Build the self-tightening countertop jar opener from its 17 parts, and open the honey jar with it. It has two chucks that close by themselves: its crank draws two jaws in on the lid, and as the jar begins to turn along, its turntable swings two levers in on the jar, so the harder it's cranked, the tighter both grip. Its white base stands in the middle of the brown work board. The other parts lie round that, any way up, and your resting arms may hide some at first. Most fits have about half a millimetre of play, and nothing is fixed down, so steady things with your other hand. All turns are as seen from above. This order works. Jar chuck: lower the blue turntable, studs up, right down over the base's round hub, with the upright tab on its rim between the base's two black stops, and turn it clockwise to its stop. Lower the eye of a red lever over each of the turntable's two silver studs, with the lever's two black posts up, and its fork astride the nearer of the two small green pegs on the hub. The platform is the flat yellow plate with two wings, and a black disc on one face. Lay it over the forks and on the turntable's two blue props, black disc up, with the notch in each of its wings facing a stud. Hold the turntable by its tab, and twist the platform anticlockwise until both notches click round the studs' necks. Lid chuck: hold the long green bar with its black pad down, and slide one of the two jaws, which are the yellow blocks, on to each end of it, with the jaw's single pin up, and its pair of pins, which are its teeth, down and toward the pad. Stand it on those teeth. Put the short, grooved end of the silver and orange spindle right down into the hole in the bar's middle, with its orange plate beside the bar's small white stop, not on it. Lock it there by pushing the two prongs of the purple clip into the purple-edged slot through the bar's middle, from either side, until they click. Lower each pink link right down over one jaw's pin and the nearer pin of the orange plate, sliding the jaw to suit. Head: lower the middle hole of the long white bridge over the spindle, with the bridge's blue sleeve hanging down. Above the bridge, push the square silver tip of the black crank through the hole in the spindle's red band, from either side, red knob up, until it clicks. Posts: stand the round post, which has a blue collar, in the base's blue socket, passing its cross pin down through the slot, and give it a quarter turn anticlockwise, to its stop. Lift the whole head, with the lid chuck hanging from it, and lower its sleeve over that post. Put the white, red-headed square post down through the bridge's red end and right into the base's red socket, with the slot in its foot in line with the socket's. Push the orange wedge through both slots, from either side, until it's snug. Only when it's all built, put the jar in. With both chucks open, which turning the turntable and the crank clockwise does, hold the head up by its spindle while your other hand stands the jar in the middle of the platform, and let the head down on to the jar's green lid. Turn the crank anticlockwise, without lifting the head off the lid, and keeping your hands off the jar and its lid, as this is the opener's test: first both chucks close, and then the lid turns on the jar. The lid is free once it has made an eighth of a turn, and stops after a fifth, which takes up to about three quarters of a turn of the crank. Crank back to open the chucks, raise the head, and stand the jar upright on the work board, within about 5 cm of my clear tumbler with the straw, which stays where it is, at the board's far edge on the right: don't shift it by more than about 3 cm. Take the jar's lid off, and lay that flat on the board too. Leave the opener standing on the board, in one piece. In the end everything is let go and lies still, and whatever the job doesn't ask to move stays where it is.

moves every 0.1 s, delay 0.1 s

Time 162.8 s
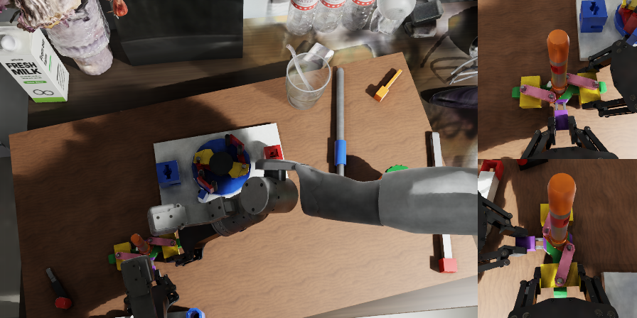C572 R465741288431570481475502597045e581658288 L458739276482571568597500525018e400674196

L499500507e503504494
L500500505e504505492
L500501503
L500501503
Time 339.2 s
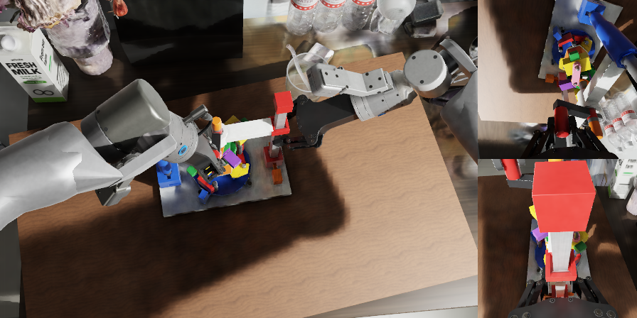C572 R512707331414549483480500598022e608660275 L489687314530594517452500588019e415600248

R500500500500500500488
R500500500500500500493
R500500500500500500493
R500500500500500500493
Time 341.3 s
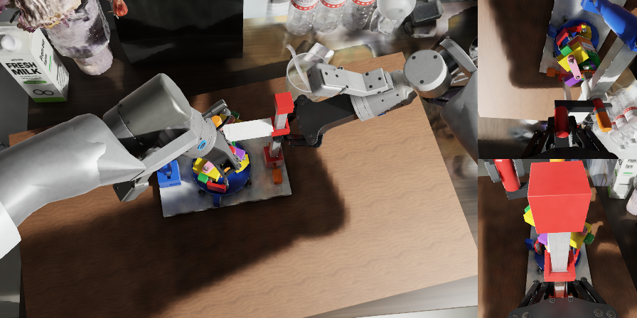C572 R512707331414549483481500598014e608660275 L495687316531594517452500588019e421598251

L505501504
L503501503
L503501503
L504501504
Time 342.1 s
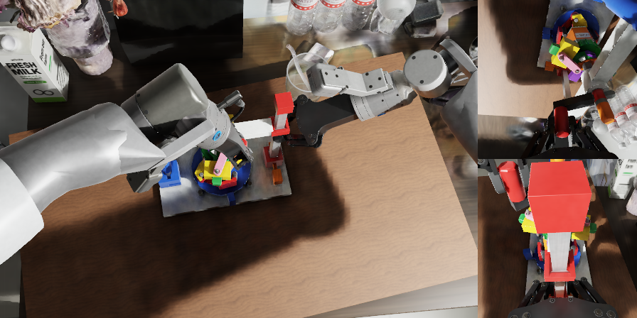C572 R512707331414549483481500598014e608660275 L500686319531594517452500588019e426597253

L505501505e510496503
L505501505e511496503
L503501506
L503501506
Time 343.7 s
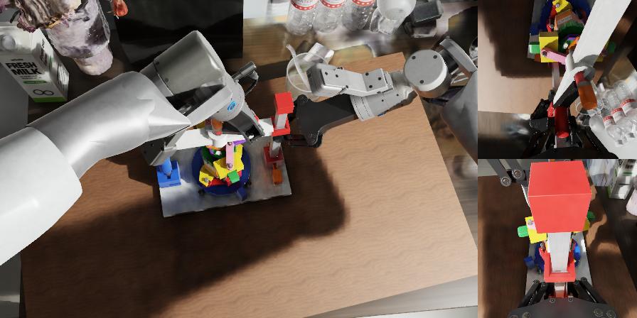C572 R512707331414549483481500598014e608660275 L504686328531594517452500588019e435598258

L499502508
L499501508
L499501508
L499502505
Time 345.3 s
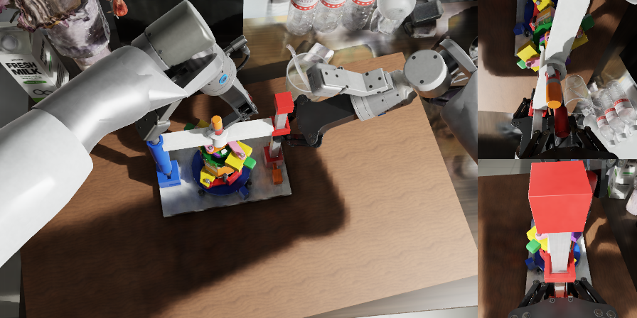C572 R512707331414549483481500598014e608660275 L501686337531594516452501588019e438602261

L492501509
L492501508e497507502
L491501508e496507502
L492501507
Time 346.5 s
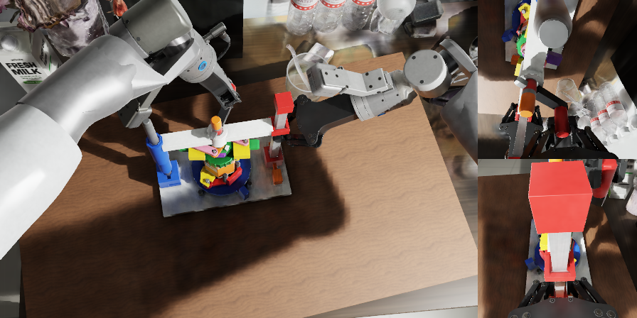C572 R512707331414549483481500598014e608660275 L495686341531594516453501588019e437604262

L488501504e493505500
L491501503e494506500
L493501502
L491501501
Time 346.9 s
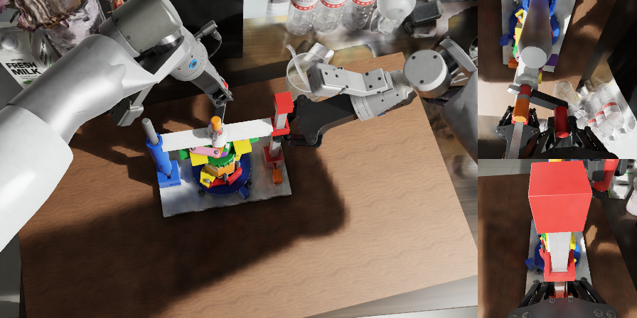C572 R512707331414549483481500598014e608660275 L491686342531594517452500588019e435606262

L489501501
L489501501
L487501501
L500500500500500500490
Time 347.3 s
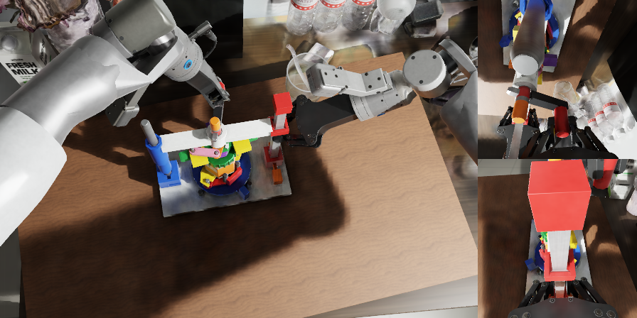C572 R512707331414549483480500598014e608660275 L490686342532593517453501588019e433606261

L500500500
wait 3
L496500501
L493500501
L490500501
L489500501
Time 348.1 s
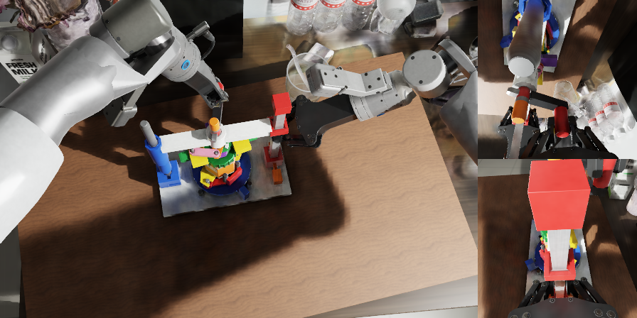C572 R512707331414549483480500598014e608660275 L490686342533593516453501588019e433606261

L488500501
L491500500
L493500499
L493500499
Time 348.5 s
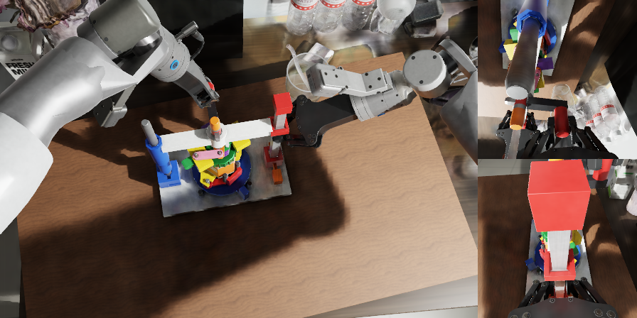C572 R512707331414549483480500598014e608660275 L486686342532593517453501588019e431606260

L491500499
L489500499
L487500499
L500500500500500500490
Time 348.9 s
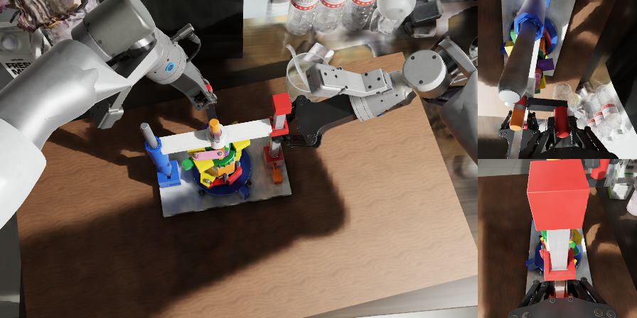C572 R512707331414549483480500598014e608660275 L485686341533593516454501589019e430605259

L500500500
hold
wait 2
L505500502
L513500504
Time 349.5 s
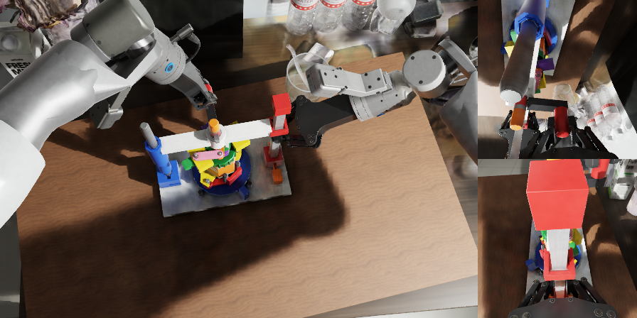C572 R512707331414549483480500598014e608660275 L486686341533593517454501589019e430605260

L519500503
L522500501
L522500497
L521500493
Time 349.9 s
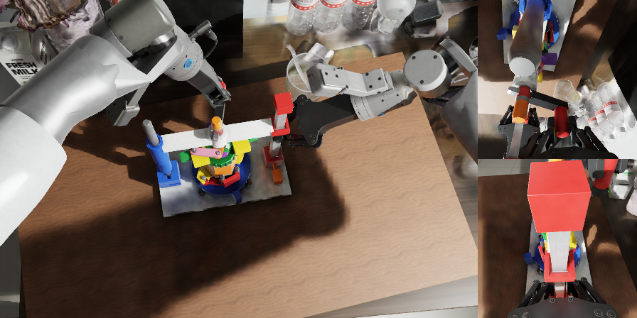C572 R512707331414549483480500598014e608660275 L492686342533593517453501588019e434606261

L520500489
L519500486
L517501483
L515501482
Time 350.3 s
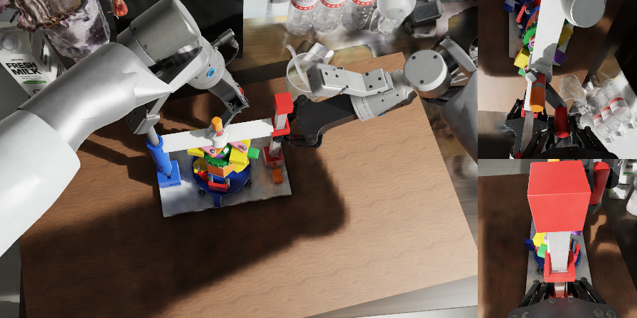C572 R512707331414549483480500598014e608660275 L499686338533593517453500588019e434605261

L510501482
L507501483
L505501486
L503501490
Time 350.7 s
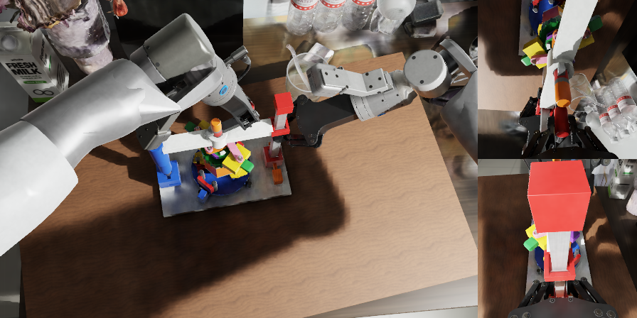C572 R512707331414549483480500598014e608660275 L502686333533593517453500588019e432605260

L502501492
L501501492
L500501491
L500501491
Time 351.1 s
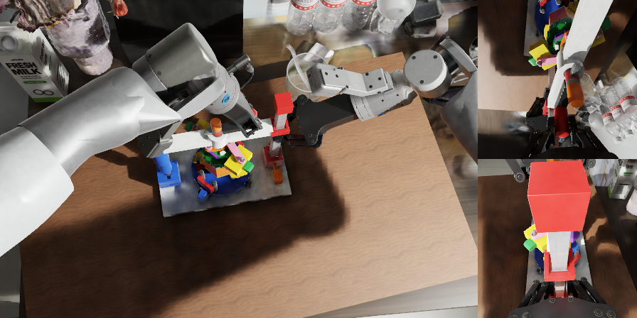C572 R512707331414549483480500598014e608660275 L503686330533593517453500588019e430604259

L500501491e498492496
L499501493e500491496
L499501496
hold
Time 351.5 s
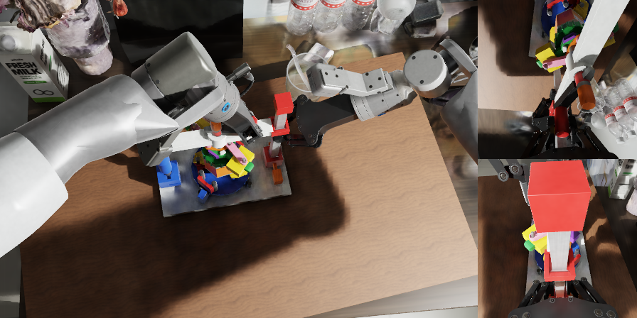C572 R512707331414549483480500598014e608660275 L503686327533593517453501588019e430602258

hold
hold
R500500500500500500518 L500501500500500500518
R500500500500500500518 L500501500500500500518
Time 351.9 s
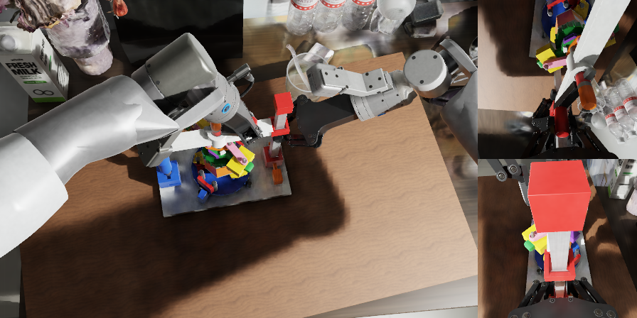C572 R512707331414549483481500598015e608660275 L503686327533593517453501588020e430602258

R500500500500500500514 L501500499500501500513
hold
hold
hold
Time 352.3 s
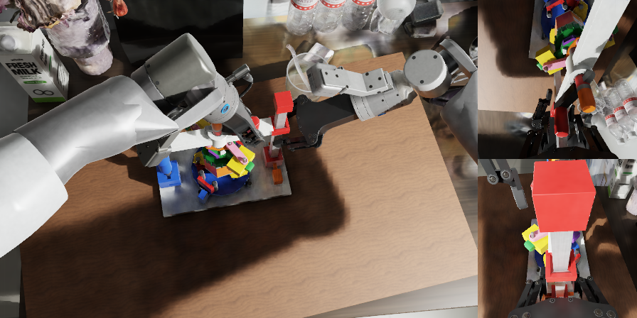C572 R512707331414549483481500598030e608660274 L503686327533593516454501589035e430602258

hold
R507496501 L498492499
R514492502 L495485498
R524488502500505501540 L491479498498494499500
R529486500501510503540 L490477498496488498500
R517504484502519506530 L490481499492480496493
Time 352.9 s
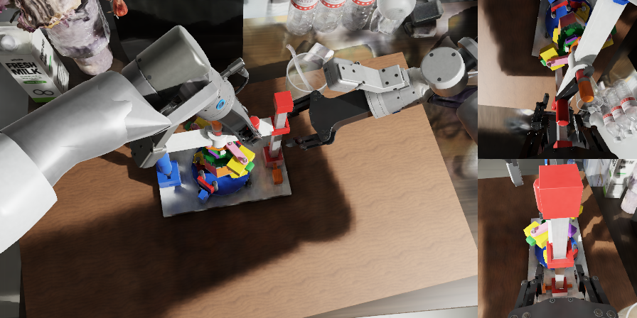C572 R519703332413548487485500599051e613658270 L501680325533593516449504586035e428599256

R501521469502527509512 L491486499489474495493e499488493
R485536455500528510500 L490491501488472495500e504483492
R475539456499528510500 L486493504489472497500
R471532462498523510500 L487495503489472497500
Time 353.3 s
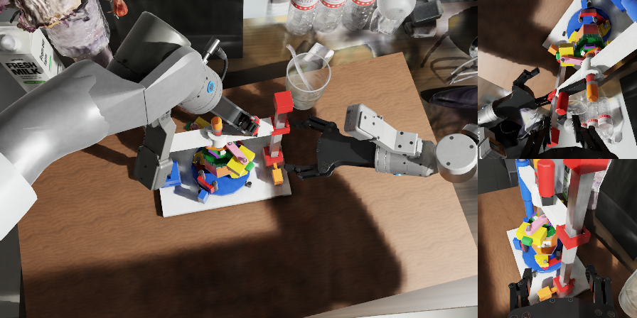C572 R518710325410535527527495596071e627656253 L498675324536592513423522559029e428595253

R472526470499519508500 L487496503489472497500
R480516482499513506500 L487497504489473497500
R486509487499509505500 L486498504489472497500
R494503496500505502500 L487498504488472496500
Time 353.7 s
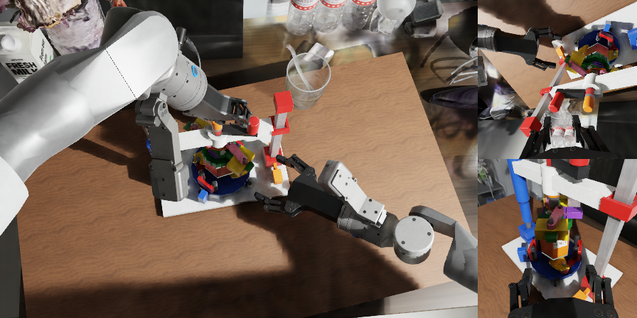C572 R510718316416527547549499587071e626663247 L496674324538592511409535524029e431588250

R495502494 L487500502488472497500e492501497
R499500498 L487501503488472497500e483508499
L493499500488473494500
L493500500488473494500
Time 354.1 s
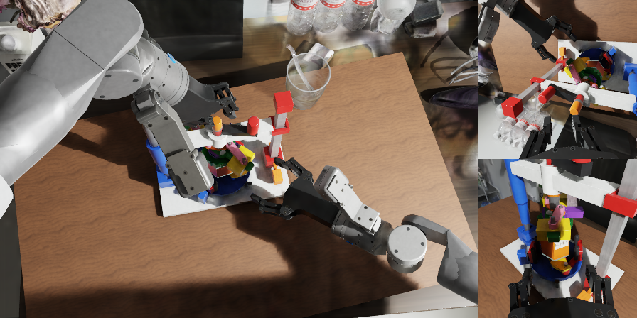C572 R509719315418526551553500585071e625665246 L491673324540591511413542472029e429587248

L490501500488472495500e481511498
L490502501488472496500e476516499
L496501500487472493500
L496502500487473493500
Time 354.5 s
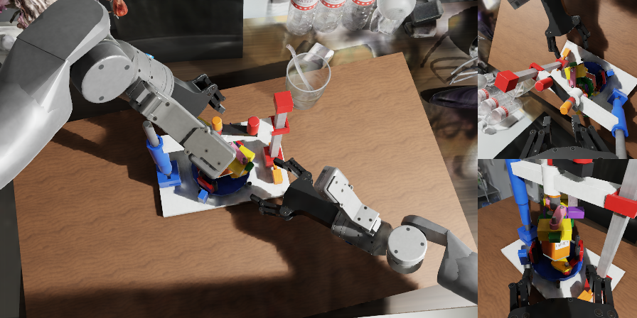C572 R509719315418525551553500585071e625665246 L488674325542590513437539433029e424590247

L493503500488473495500
L493504500487472495500e484513499
L494503501487472495500e483516500
L497504501487472493500
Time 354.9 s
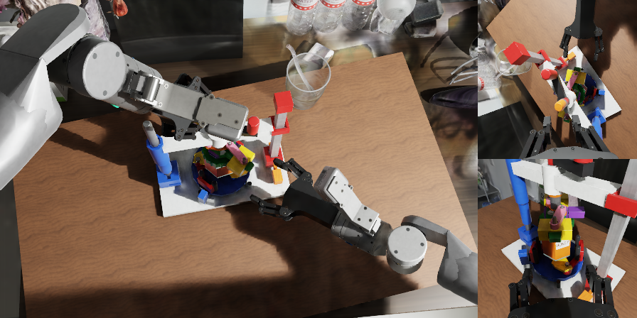C572 R509719315418526551553500585071e625665246 L485675325544589515474528408029e420593246

L498505501488473494500
L497508501488472495500
L498509502488472495500
L501510502489477495500e493515504
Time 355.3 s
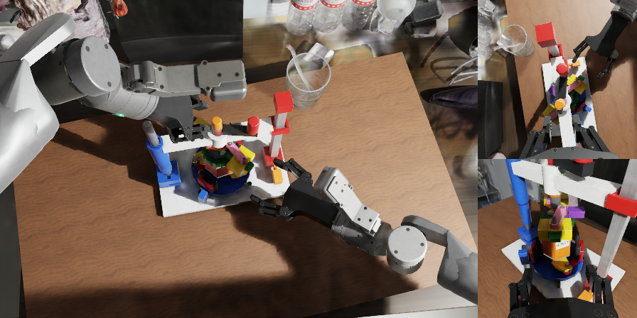C572 R509719315418526551553500585071e625665246 L485677325545587518517511402029e417596247

L503510502491481496500e493516505
L506511503495489497500
L506513503498496499500
L504509502
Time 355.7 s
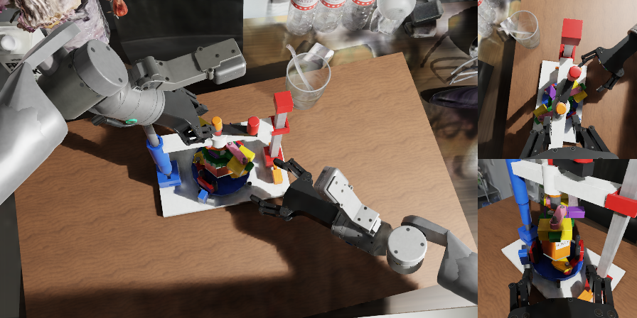C572 R509719315418526551553500585071e625665246 L486681326545587519539500408029e416601248

L502503501
hold
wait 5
L502504501
L504507502501499499500
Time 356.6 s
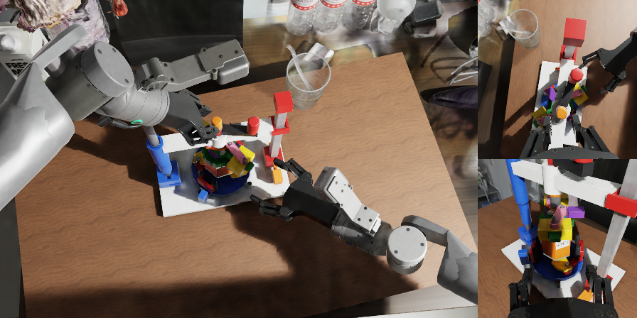C572 R509719315418526551553500585071e625665246 L487683327545587519539500408029e416602250

L503506501
L503505499
L503505500
L504506500
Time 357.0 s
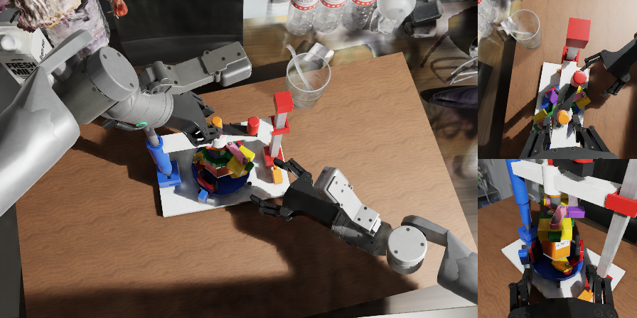C572 R509719315418526551553500585071e625665246 L488685327546587520540500409029e416603250

L503504500
L503504501
L503505502
L503505501
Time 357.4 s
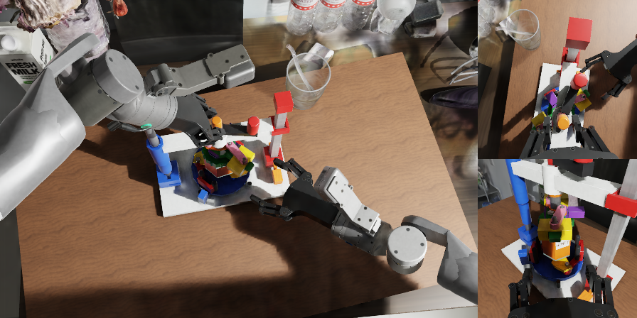C572 R509719315418526551553500585071e625665246 L489687328546587520540500408029e417604251

L501502501500500500479
L501500500500500500479
L500500500500500500488
L500500500500500500492
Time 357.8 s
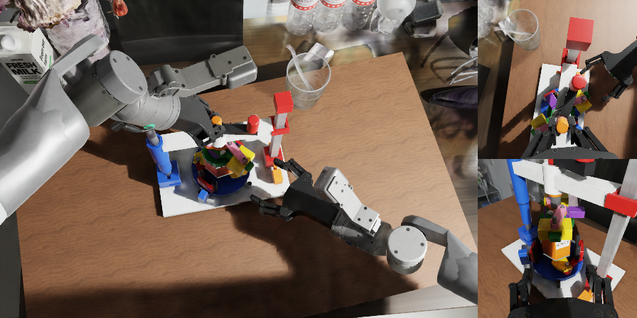C572 R509719315418526551553500585071e625665246 L490688328546587520540500408016e417605252

L500500500500500500492
L500500500500500500492
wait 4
L500498500
L500496500
L500492500
L500487501
L501481502
